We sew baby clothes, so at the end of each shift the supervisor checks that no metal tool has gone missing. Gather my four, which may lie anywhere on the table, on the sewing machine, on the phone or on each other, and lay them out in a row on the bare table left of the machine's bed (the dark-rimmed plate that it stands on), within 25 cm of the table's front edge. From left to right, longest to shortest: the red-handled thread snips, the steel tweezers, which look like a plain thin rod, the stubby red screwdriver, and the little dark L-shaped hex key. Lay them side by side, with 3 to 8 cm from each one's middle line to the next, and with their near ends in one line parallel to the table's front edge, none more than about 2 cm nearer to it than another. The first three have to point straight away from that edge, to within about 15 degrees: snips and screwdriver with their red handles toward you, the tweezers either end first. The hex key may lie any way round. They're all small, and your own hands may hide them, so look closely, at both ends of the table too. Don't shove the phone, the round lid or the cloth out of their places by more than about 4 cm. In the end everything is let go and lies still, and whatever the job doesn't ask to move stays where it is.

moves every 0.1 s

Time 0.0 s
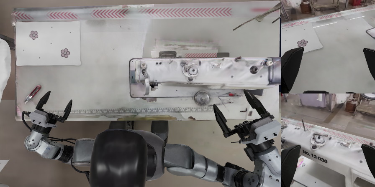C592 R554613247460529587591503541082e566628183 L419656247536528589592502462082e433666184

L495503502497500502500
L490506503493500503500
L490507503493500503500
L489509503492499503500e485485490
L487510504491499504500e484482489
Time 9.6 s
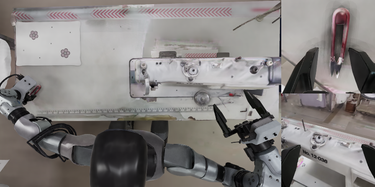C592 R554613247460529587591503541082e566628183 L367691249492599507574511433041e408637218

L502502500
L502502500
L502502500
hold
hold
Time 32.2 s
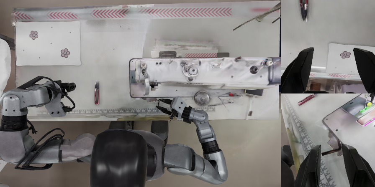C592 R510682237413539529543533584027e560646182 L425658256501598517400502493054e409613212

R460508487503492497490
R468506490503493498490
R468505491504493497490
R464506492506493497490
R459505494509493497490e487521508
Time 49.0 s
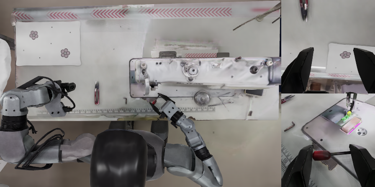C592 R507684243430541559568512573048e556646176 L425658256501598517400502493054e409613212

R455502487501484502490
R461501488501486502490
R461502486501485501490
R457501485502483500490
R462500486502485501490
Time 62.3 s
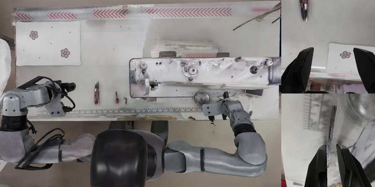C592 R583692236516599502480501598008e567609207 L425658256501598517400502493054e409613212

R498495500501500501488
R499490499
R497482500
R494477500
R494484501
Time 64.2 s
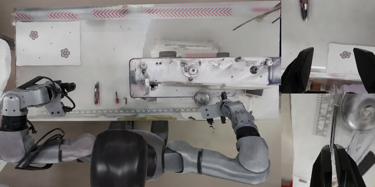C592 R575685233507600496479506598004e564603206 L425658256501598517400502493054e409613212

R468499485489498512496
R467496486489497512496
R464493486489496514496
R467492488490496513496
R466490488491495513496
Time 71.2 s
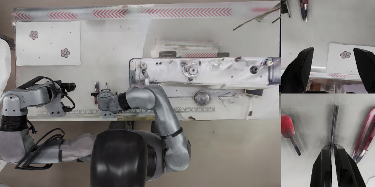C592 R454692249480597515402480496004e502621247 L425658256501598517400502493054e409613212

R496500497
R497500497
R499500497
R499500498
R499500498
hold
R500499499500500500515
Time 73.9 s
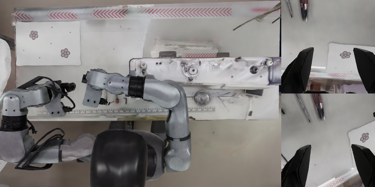C592 R451656262466594503410466528054e513609250 L425658256501598517400502493054e409613212

hold
hold
hold
hold
hold
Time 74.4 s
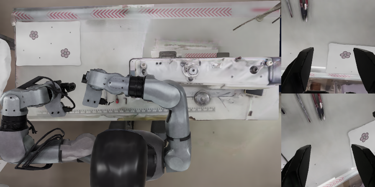C592 R451656262466594503410466528054e513609249 L425658256501598517400502493054e409613212

hold
hold
hold
hold
hold
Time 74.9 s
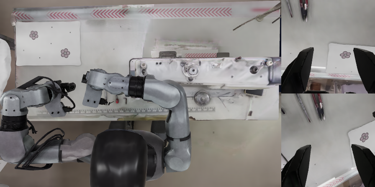C592 R451656262466594503410466528054e513609249 L425658256501598517400502493054e409613212

hold
hold
hold
hold
hold
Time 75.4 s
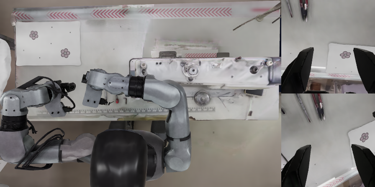C592 R451656262466594503410466528054e513609249 L425658256501598517400502493054e409613212

done
